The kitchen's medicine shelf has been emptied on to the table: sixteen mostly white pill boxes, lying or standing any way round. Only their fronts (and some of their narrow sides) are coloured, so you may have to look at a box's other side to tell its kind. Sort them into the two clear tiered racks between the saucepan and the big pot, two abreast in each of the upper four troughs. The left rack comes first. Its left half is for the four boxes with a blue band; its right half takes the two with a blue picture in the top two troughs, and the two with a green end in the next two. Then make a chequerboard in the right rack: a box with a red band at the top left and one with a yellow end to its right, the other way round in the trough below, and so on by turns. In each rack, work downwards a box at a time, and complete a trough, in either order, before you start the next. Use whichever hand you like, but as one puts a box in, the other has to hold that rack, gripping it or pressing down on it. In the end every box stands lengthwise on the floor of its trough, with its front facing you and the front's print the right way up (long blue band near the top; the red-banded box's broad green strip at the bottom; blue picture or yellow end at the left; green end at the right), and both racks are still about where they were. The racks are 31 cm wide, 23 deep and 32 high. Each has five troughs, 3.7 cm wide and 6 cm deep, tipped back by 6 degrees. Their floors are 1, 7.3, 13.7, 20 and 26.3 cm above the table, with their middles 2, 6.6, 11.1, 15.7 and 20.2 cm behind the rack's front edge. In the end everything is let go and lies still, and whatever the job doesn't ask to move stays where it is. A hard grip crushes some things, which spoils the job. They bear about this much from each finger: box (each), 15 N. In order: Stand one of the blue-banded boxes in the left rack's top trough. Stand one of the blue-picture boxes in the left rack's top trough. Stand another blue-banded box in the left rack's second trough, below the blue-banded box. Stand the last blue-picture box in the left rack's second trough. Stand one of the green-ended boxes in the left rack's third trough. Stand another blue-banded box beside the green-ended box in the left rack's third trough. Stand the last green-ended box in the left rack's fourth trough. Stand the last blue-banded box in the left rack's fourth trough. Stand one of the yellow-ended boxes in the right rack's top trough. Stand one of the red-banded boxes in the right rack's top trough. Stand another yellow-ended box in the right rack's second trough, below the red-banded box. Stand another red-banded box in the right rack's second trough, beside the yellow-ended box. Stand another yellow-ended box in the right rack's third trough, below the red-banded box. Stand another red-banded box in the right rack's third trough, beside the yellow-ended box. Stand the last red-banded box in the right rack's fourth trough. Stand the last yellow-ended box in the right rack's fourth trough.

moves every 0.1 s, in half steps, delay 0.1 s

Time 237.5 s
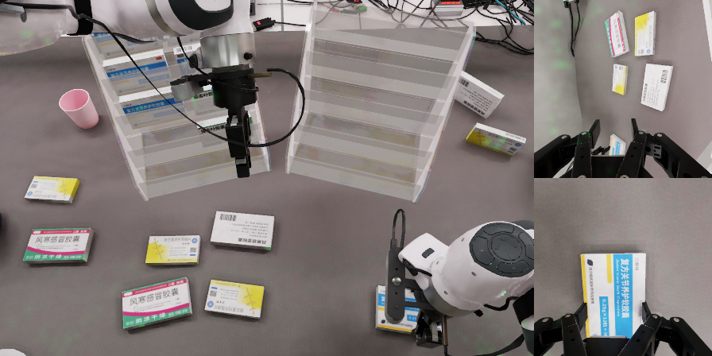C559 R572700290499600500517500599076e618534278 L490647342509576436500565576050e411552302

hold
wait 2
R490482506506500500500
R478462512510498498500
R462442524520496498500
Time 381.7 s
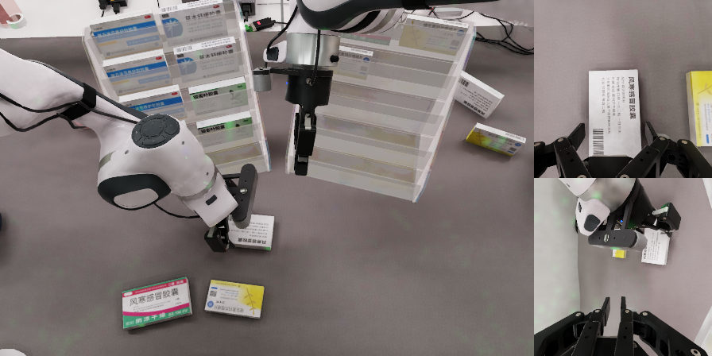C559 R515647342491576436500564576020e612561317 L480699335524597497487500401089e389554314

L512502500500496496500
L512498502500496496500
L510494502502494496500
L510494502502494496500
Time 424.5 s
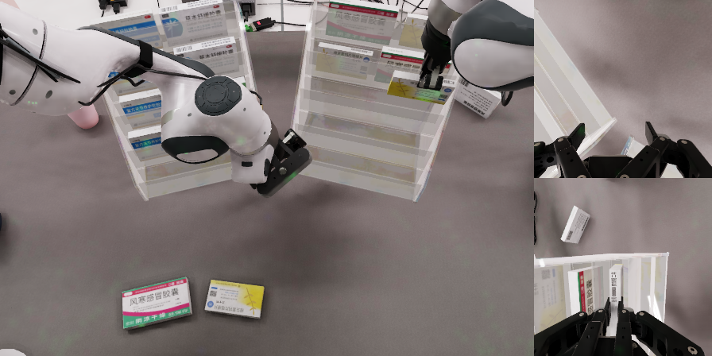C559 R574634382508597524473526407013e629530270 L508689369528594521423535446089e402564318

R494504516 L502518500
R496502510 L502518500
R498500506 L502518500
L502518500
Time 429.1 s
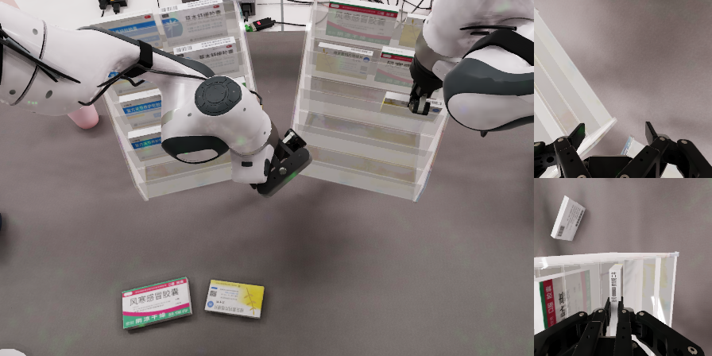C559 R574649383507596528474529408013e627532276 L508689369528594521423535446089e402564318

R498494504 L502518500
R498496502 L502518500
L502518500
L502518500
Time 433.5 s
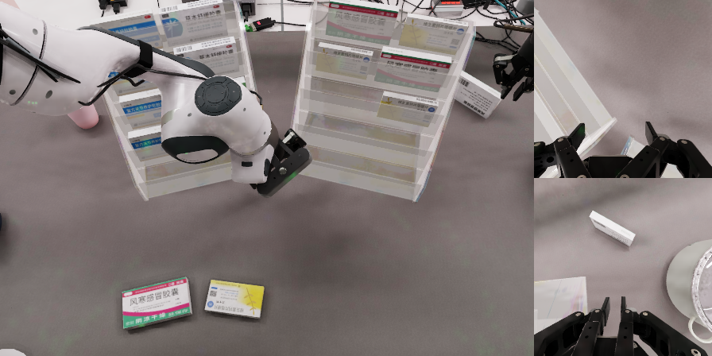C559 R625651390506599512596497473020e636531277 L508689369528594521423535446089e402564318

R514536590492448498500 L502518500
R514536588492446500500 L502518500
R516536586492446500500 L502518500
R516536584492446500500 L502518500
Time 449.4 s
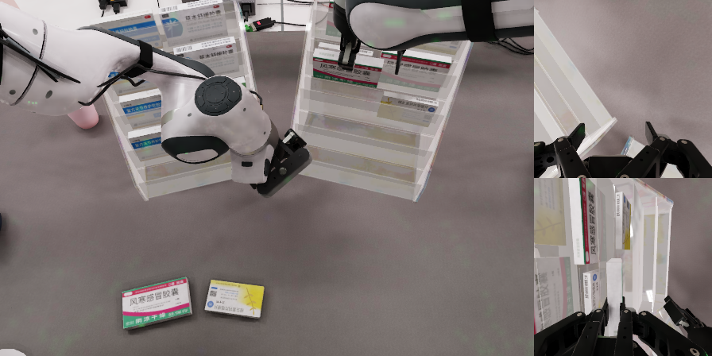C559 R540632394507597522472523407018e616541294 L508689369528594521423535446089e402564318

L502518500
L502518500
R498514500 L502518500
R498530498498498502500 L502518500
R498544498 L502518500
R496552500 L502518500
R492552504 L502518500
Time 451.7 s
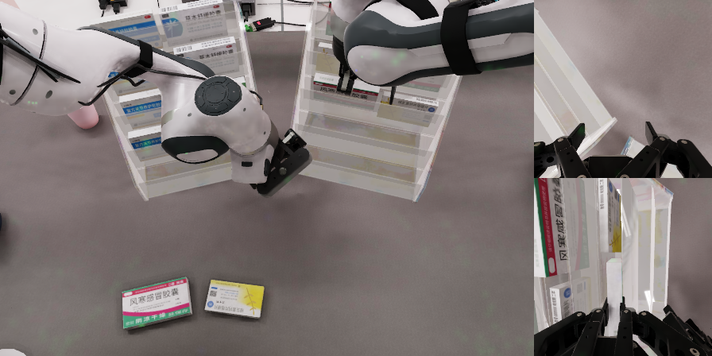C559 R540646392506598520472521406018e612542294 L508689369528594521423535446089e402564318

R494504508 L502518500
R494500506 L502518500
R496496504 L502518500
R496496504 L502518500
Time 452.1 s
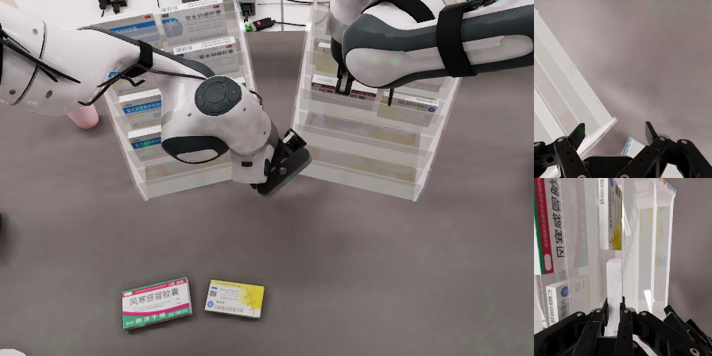C559 R540647393506598520472521406018e612543294 L508689369528594521423535446089e402564318

L502518500
L502518500
L502518500
R502500498 L502518500
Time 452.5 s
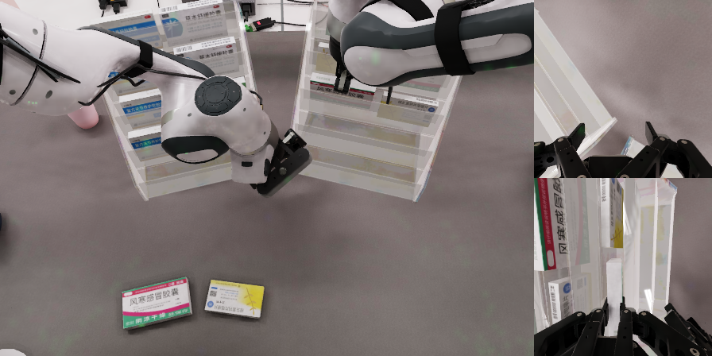C559 R539647393506598521472521406018e611543295 L508689369528594521423535446089e402564318

R502500496 L502518500
R502500496 L502518500
R502500496 L502518500
R504500498 L502518500
L502518500
L502518500
L502518500
L502518500
R500498500500500500507 L502518500
R500498500500500500507 L502518500
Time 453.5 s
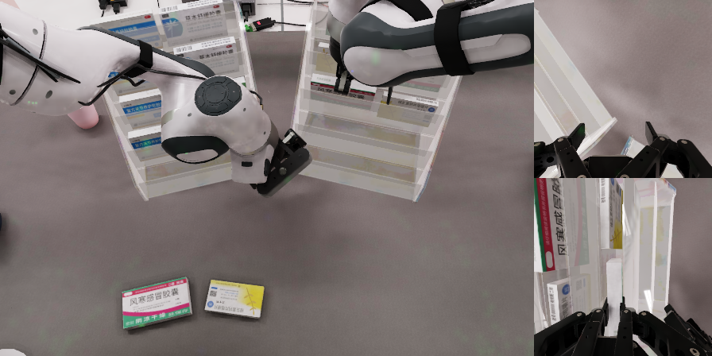C559 R540647393506598520472521406018e611543295 L508689369528594521423535446089e402564318

R500498500500500500507 L502518500
L502518500
L502518500
L502518500
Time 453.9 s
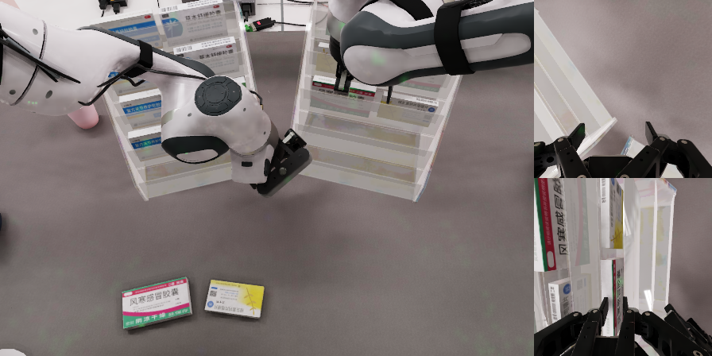C559 R539647393506598520472521406025e611543295 L508689369528594521423535446089e402564318

L502518500
L502518500
L502518500
L502518500
L502518500
L502518500
R496474484494498502500 L502518500
R490448470488496502500 L502518500
R488436466488496502500 L502518500
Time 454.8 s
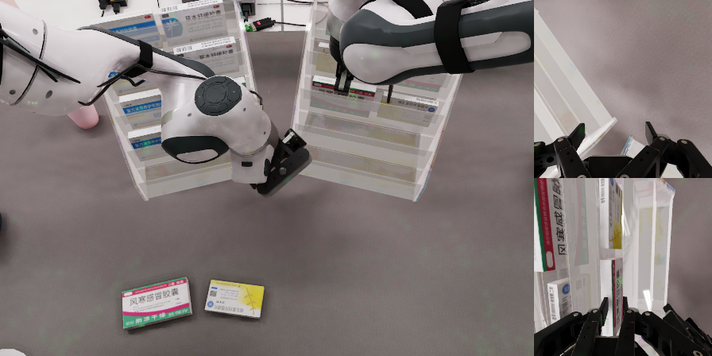C559 R539645392505598517473518405025e612542294 L508689369528594521423535446089e402564318

R492446476492498502500 L502518500
R498468486 L502518500
R504488494 L502518500
R504500498 L502518500
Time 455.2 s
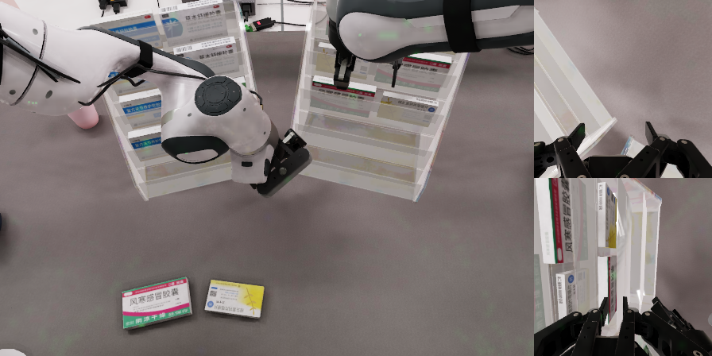C559 R537638389505599514474515405025e612541293 L508689369528594521423535446089e402564318

R492502472486496502500 L502518500
R480500444472492504500 L502518500
R472502430464490506500 L494490492494494502500
R468502432464490506500 L486462484492488504500
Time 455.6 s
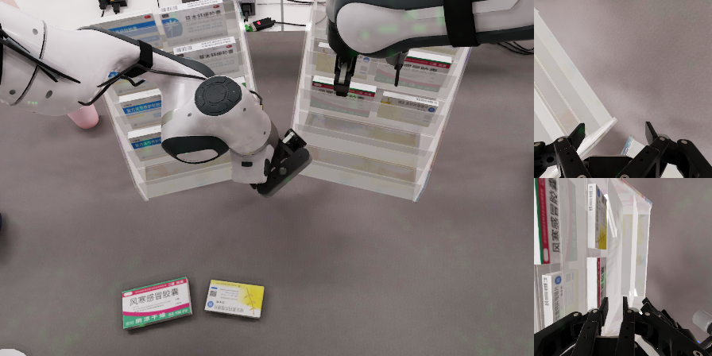C559 R536639381503600503477503403025e612541293 L508689369528594521423535446089e402563318

R472506452472492506500 L482452480492486504500
R470516452468492506500 L462448462486476506500
R466522444464492508500 L440450448484466510500
R462524434458490510500 L420458434482460514500
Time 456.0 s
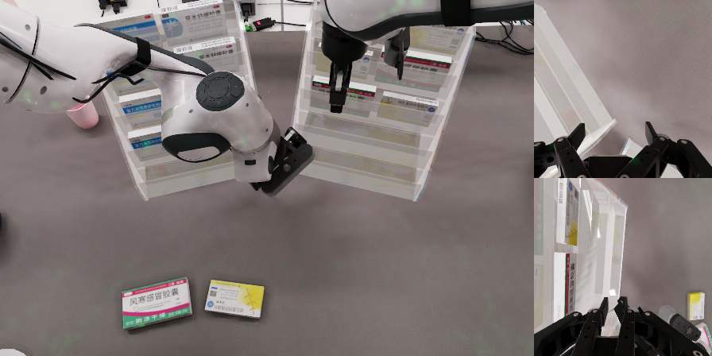C559 R532639370500599485482485403025e611543295 L507686365526595518429532437089e401561316

R458526432458490510500 L410462424480456516500
R458526432456490512500 L406468422482454516500
R458528432456490512500 L406470422482454516500
R460528432456490512500e476542542 L406474422484454518500
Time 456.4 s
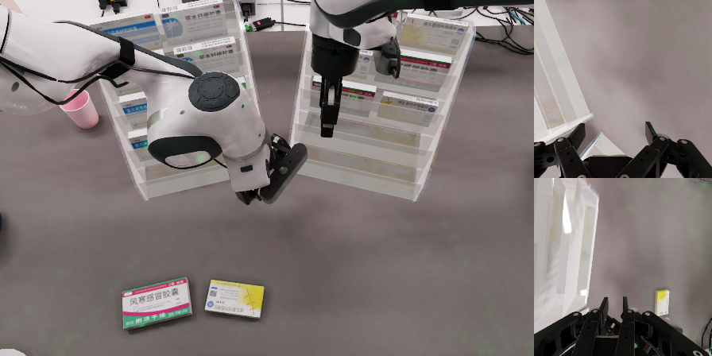C559 R526642356496592462490462408025e609547299 L498684355518598513444521420089e398554311

R460528432456492512500e476544542 L408476422484454518500
R462528432458492512500 L408478422486454518500
R460528432458492512500 L410478424488454518500
R470522454472494508500 L410478424490454518500
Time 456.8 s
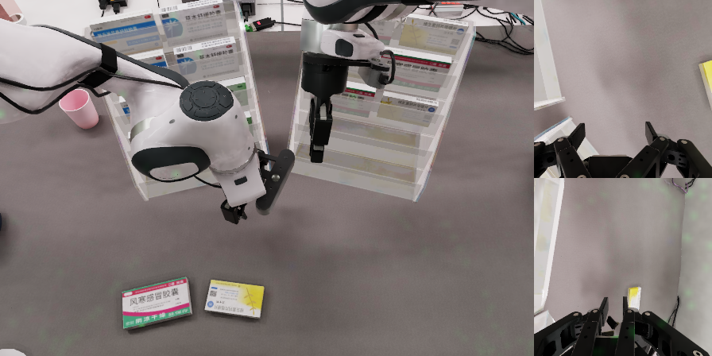C559 R520645344492580441498441420025e607551304 L488684344508599508463511408089e397547304

R482516480484498504500 L410478424490452518500
R492508500494500500500 L410478424492452520500
R498502506 L410478426492452520500
R500500506 L410478426494454520500
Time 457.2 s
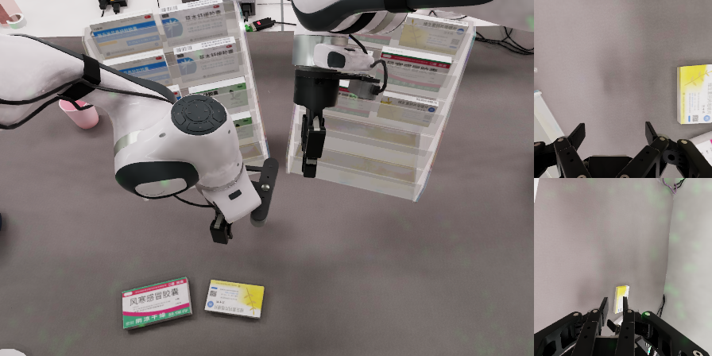C559 R518647340492576436501436424025e605554307 L479684335500600504483504402089e396543298

R500502506 L412480428494454520500
R500504504 L412480428496454522500
R500506504 L412480428498454522500
R500506504 L414480428498462518500
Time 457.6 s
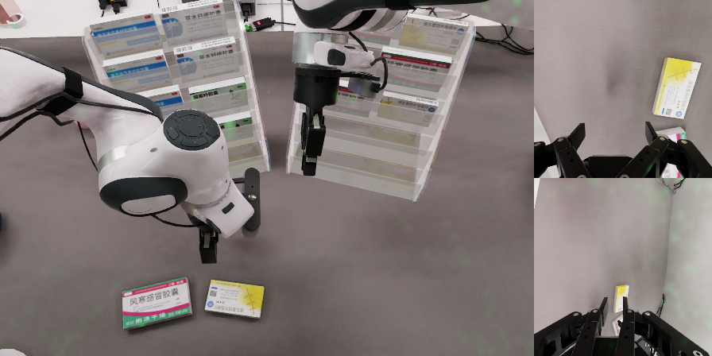C559 R518646341491576435502435424025e605555307 L468684323489599498510499400089e395538290

R500504502 L414480426500472516500
L412482428502484512500
L410484430504490508500
L410486434504494506500
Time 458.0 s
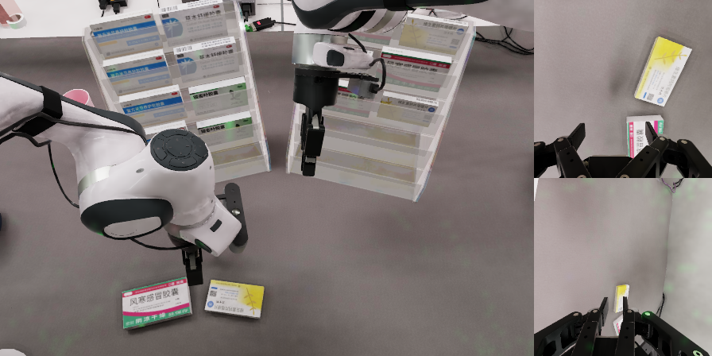C559 R518647341491575435500435424025e605555308 L458685311484598494521497402089e393534281

L412488438506498502500
R504500502 L432488462506502502500
R504502502 L436492470508504500500
R504502502 L444494472506504500500
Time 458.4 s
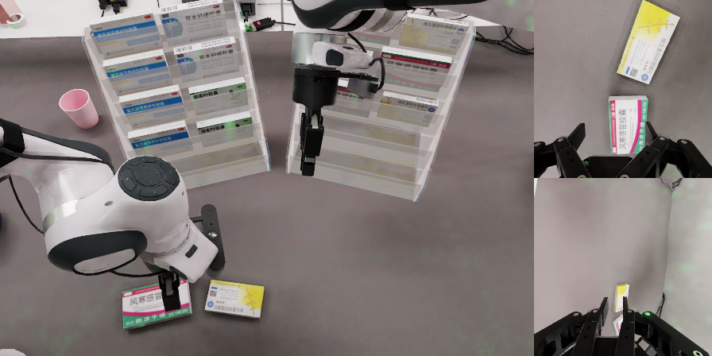C559 R517647341491575435500435424025e605555308 L449685302483598494524498403089e392531270

R504502502 L450498470
R504502502 L460496478504504500500
R504502500 L468500482506504500500
L474502484506504500500
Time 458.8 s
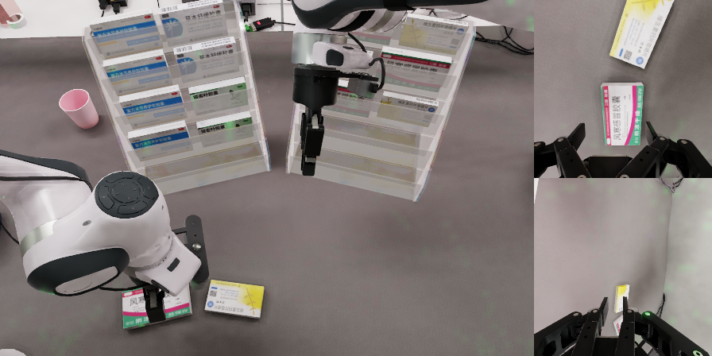C559 R518647341492576435500435424025e605555308 L444686298483598494523498403089e391530264

L478504484
L478504486
L480502488
L482502488
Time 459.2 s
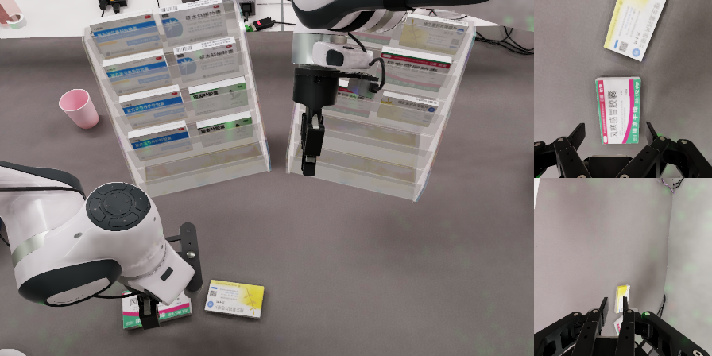C559 R518647341492576435500435424025e605555308 L441688296483598495522499403089e391530263

L482502488
L484502488
L488500492
L490496494
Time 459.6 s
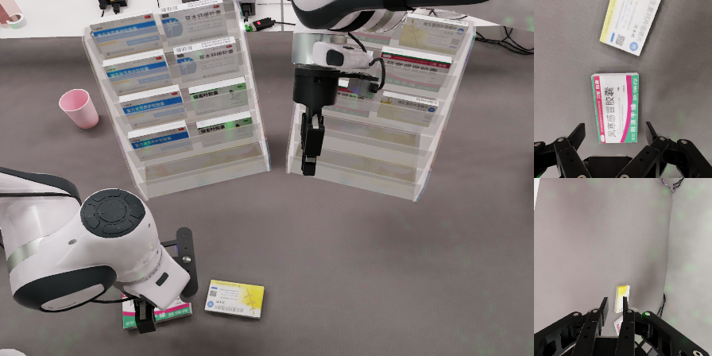C559 R518647341492576435500435424025e605555308 L440689295483598495522499402089e391530263

L494494496
L494494498
L494494498
L494494498
L494494498
L494494502
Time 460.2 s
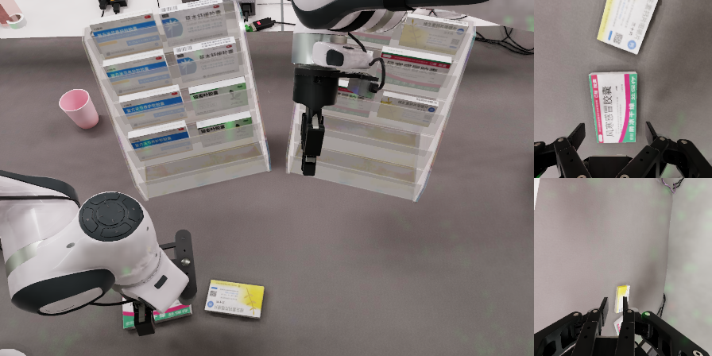C559 R518647341492576435500435424025e605555308 L440689294483598495522499403089e391530262

L494494504
L496496504
hold
hold
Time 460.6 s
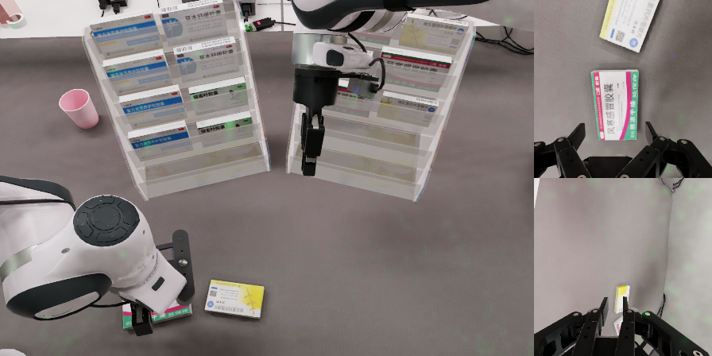C559 R518647341492576435500435424025e605555308 L439689295483598497523501403089e391530260

hold
L502502498
L502502498
L502502498
L502502498
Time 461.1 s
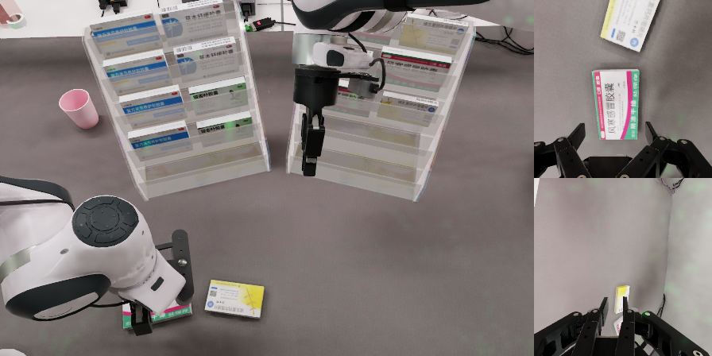C559 R518647341492576435500435424025e605555308 L439688295483598498522501402089e391530259

L502502498
L502502498
L502502498
L502502498
L502502498
L502502498
L502502498
L502502498
L502516498
L502528500
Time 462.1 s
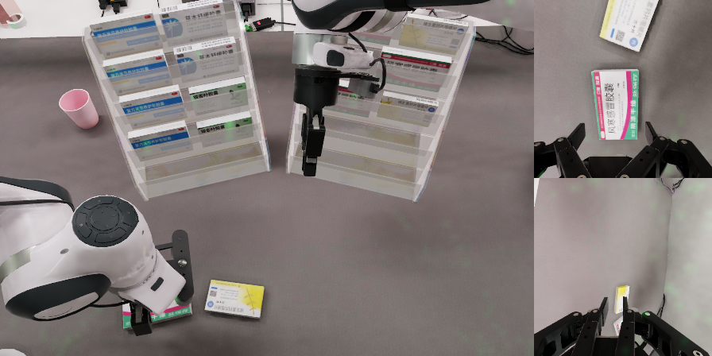C559 R518647341492576435500435424025e605555307 L439689295482598497522501402089e391530261

L500538500
L500542500
L500540500496494496500
L504528500496494496500
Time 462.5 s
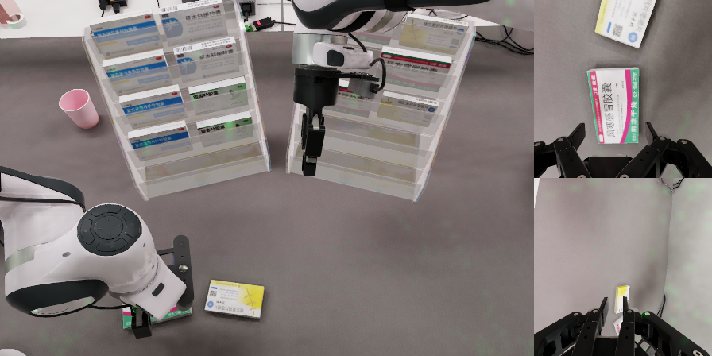C559 R518647341492576436500435424025e605555307 L437693294482598497521501402089e392531268

L506522504
L506518508
L504518510
L504520508
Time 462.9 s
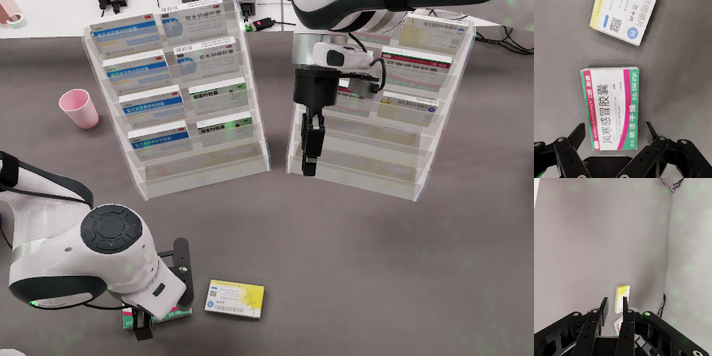C559 R518647341492576436500435424025e605555307 L437696294482598495522499402089e392532276

L504518504
L508514502
L510508500
L510504502
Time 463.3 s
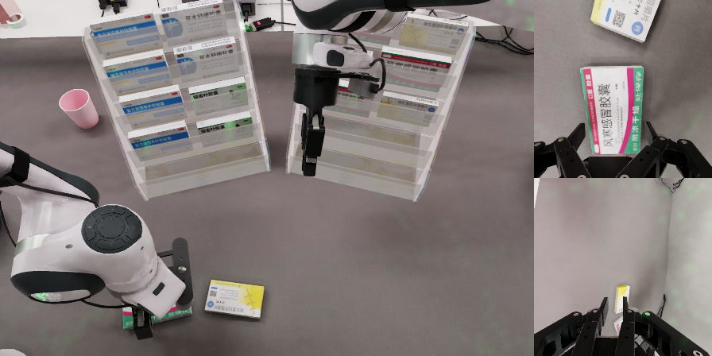C559 R518647341492576436500435424025e605555307 L436699294483598494523498403089e392533280

L510502504
L508500506
L508500504
L504500502
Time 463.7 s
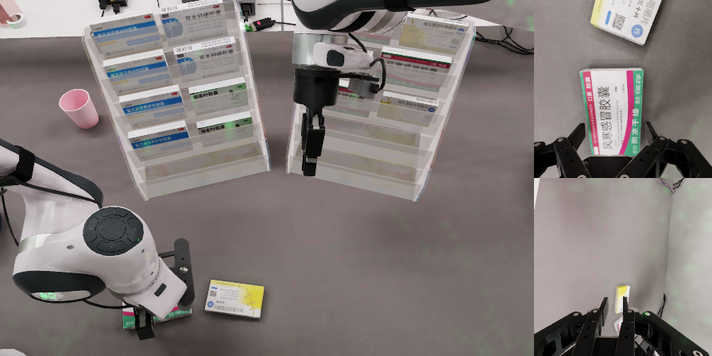C559 R518647341492576436500435424025e605555307 L437699294483598496523500403089e393534281

hold
hold
hold
hold
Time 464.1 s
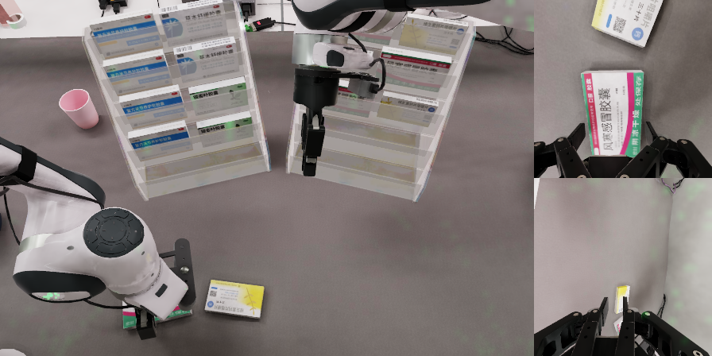C559 R518647341492576436500435424025e605555307 L438699294483599496523500403089e393534281

R500500500500500502525 L500500500500500500480
R500500500500500502525 L500500500500500500480
R500498500500500500524 L500500500500500500482
R500498500500502500511
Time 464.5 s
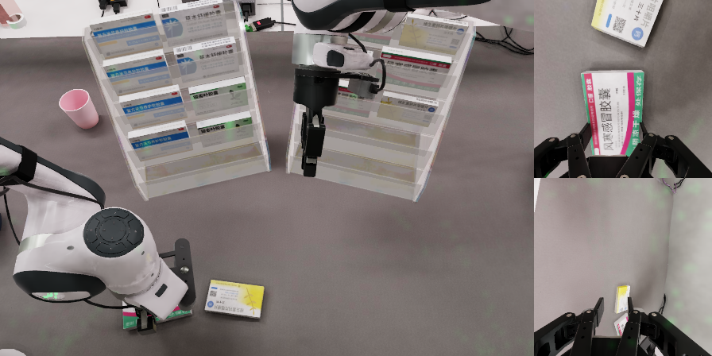C559 R518647341492576436500436424050e605555307 L438699294483599496523500403069e393534281

hold
hold
hold
hold
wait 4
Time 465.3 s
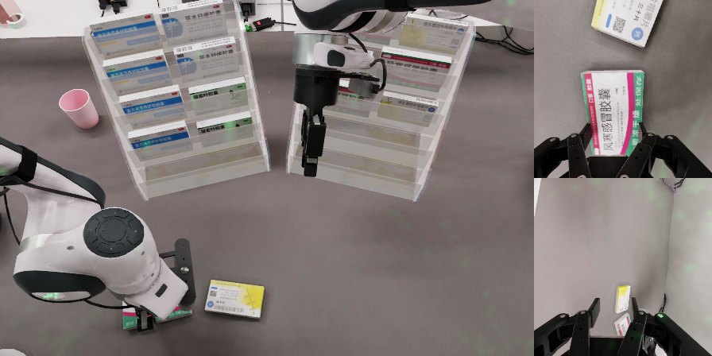C559 R518647341492576436500436423050e605555307 L438699294483599496523500403069e393534281

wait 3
L500478502
L502456502
L516432512
L518414532508504504500
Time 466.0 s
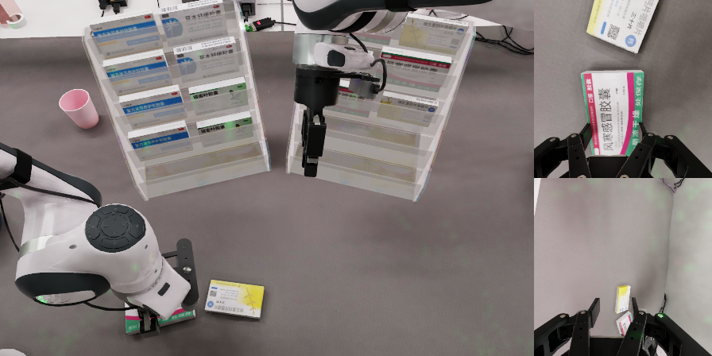C559 R518647341492576436500436423050e605555307 L441696292486599490525494403069e392533276

L512414544512506506500
L526420548512506506500
L542428544510504506500
L538446526504504504500
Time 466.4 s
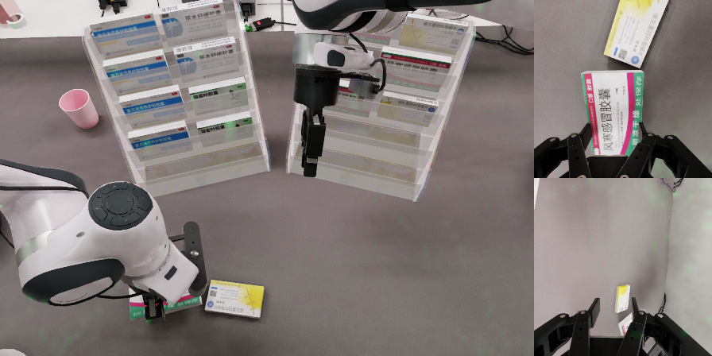C559 R518647341491576436500436423050e605555307 L446686299484599496523500403069e392530264

L548456522
L554460522
L566462526
L576464530
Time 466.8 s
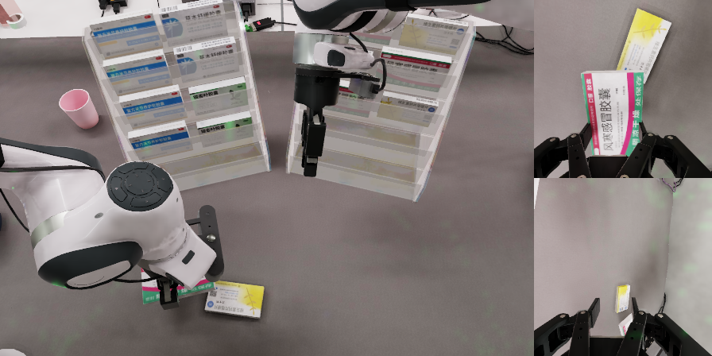C559 R518647341491576436500436423050e605555307 L454679304484599499522503402069e392530264

L582470530494498502500
L586476530492498502500
L586480530496500502500
L586482532502502502500
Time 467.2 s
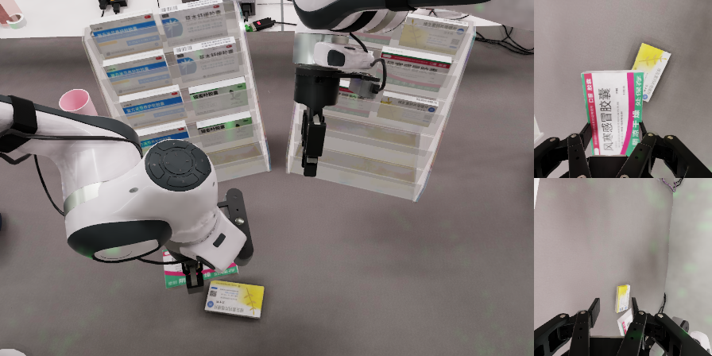C559 R518647341491576436500436423050e605555307 L466674310484599501522505403069e393532273

L586482532516504504500
L586480530528508506500
L586476528538510508500
L586472528544512508500
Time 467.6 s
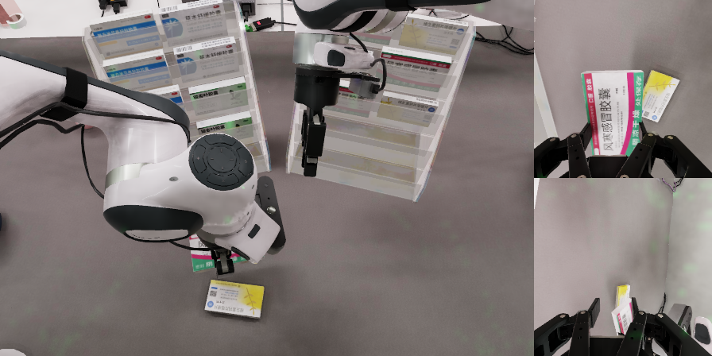C559 R518647341491576436500436423050e605555307 L479672316483597515518518403069e397536282

L586468534546512508500
L584468538546510508500
L582466542546510508500
L582468544546510508500
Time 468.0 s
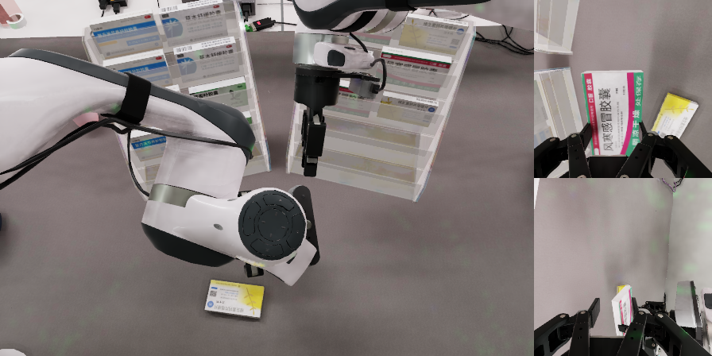C559 R518647341491576436500436423050e605555307 L491668322483589541511543411069e405540285

L580466544546510510500
L578466546546510510500
L570460546544508510500
L560460544542506508500
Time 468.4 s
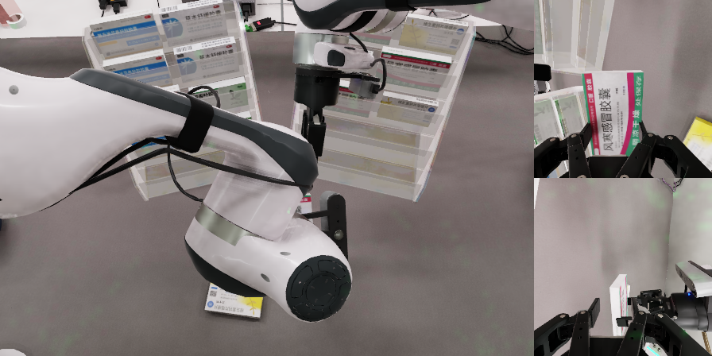C559 R518647341491576436500436423050e605555307 L502663330483575564504565424069e414544286

L542464534532504508500
L524464528522502506500
L510462524512502506500
L502460524508500504500
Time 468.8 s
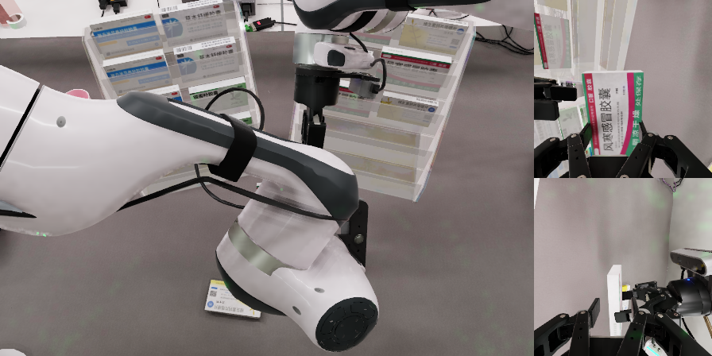C559 R518647341491576436500436424050e605555307 L508660335484565574501575434069e419548286

L498466518506500504500
L496466514504500506500
L494466512502500506500
L494464512502502506500
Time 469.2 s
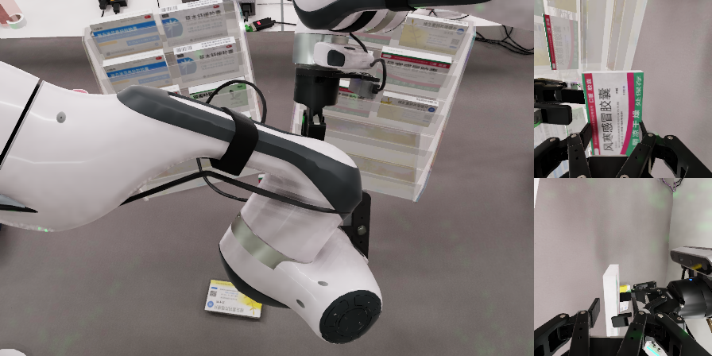C559 R518647341491576436500436424050e605555307 L508658338484564575503576435069e419548286

L494462512502502506500
L492460512502502506500
L490460512500502508500
L488464510500502508500
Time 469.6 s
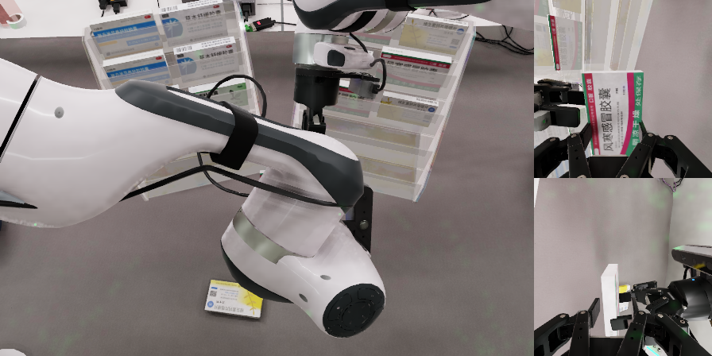C559 R518647341491576436500436424050e605555307 L509656339484564575503577436069e419548286

L488468506500502508500
L486472502500502508500
L486474500500502508500
L486476498500502508500
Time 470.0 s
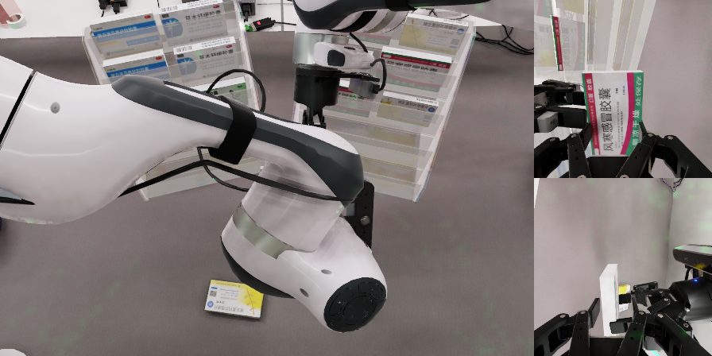C559 R518647341491576436500436424050e605555307 L509655340484564575503577436069e419548286

L486476498500502506500
L488478498
L488484496
L488494492
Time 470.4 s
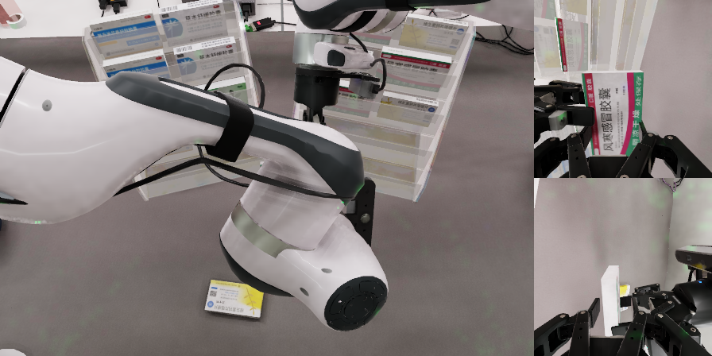C559 R518647341491576436500436424050e605555307 L509652341484562577500578437069e418547286

L488502490
L490506490
L494506494
L498504498
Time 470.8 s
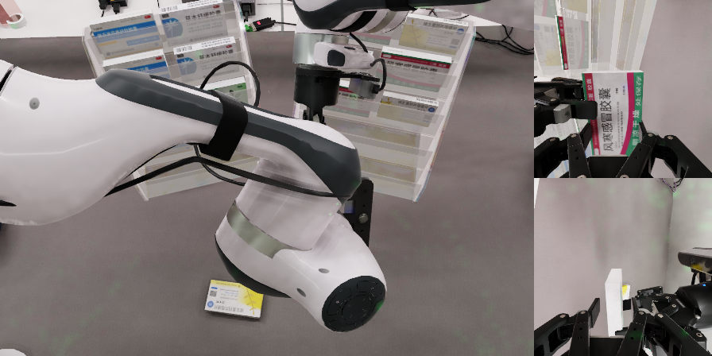C559 R518647341491576436500436424050e605555307 L507652340483563576500577436069e417546285

hold
hold
hold
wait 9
R500500500498496502468
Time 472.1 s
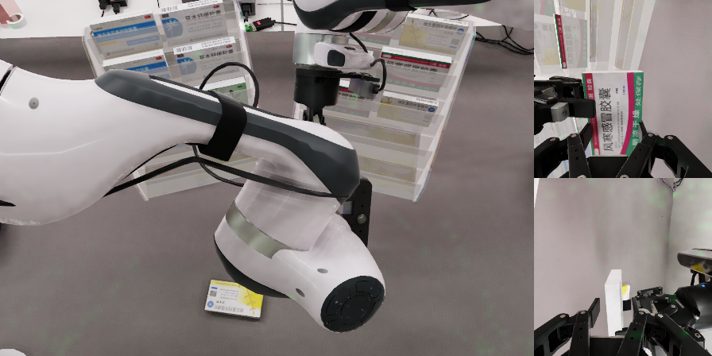C559 R518647341491576436500436424050e605555307 L507652340483563576500577436069e417546285

R500502502498494504468
R500502502498494504469
R500500504500496504484
R500498504
